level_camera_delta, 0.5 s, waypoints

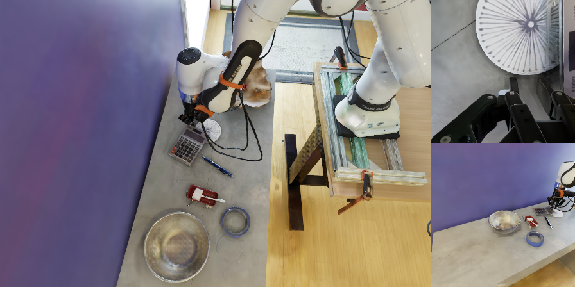R -82 924 578, -1 100 -2, -65 -2 -76, 29. Camera 937, 0 89 46, 100 0 0

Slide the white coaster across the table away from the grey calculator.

R557495472503502499499
